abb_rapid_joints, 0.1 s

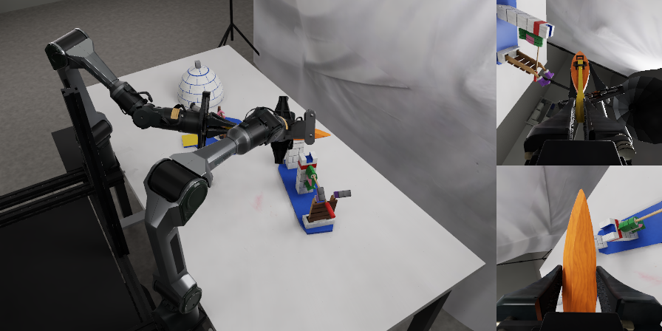R joints 4 92 -76 23 32 49, 415 -96 275, 62 45 -64, -39 -53 -75, 41. L joints -58 86 -41 -40 -39 -83, 287 -19 290, 81 -58 -9, 30 27 91, 11. Camera -127 -825 1009, 36 63 -69, 86 -50 0
T_ROB_R: MoveAbsJ [3.7,92.1,-75.7,22.6,32.1,49.3], vmax, fine, tool0;
T_ROB_R: g_MoveTo 40.8;
T_ROB_L: MoveAbsJ [-58.3,85.7,-41.3,-39.9,-39.5,-83.5], vmax, fine, tool0;
T_ROB_L: g_MoveTo 10.9;

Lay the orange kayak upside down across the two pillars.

T_ROB_R: g_MoveTo 29.3;
T_ROB_L: MoveAbsJ [-56.8,87.6,-42.7,-37.0,-39.2,-86.3], vmax, fine, tool0;
T_ROB_L: g_MoveTo 0.3;
